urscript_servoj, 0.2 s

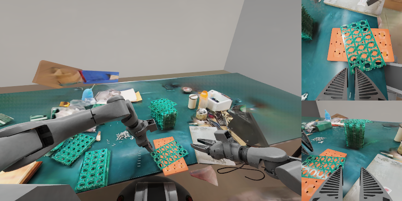R joints -112 -42 10 -115 27 -27 28, 253 -238 83, 69 48 -53, 57 -82 0, 52. L joints 37 40 64 -109 -17 67 -43, 240 27 48, 14 -35 -93, -96 -26 -5, 20. Base. Camera -237 27 654, 86 0 -50, 0 -100 0
servoj([-1.9510, -0.7411, 0.1677, -2.0121, 0.4771, -0.4645, 0.4870]) # right
rq_move(144) # right
servoj([0.6507, 0.6971, 1.1236, -1.8977, -0.2889, 1.1775, -0.7469]) # left
rq_move(212) # left
set_base([0.000, 0.000, 0.0000])

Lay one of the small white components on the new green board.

servoj([-1.9430, -0.7494, 0.1740, -1.9980, 0.4805, -0.4621, 0.4985]) # right
rq_move(140) # right
servoj([0.4994, 0.6670, 1.2732, -1.8193, -0.2411, 1.1847, -0.8661]) # left
rq_move(224) # left
set_base([0.000, 0.000, 0.0005])
